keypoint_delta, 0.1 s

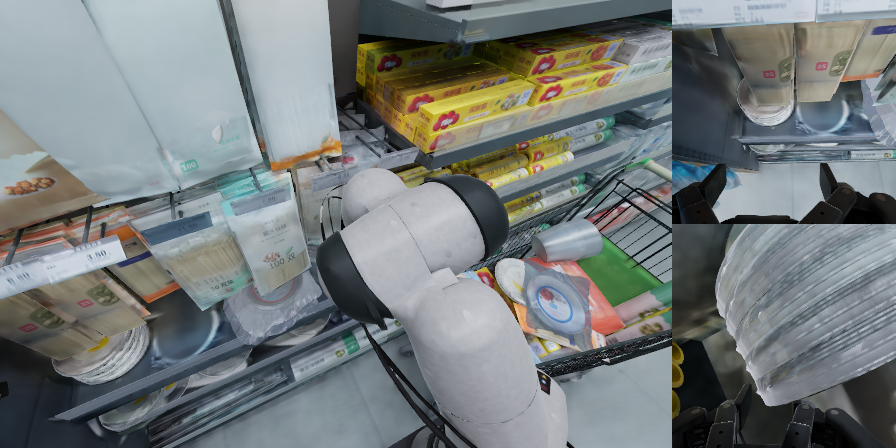R 19 719 686, -46 30 83, -83 -47 -29, 42. L -514 449 80, -20 86 46, 92 0 39, 89. Camera 856, -1 74 68, 100 1 0

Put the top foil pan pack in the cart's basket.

R497503509469479489536517513 L500500500504500502496500498
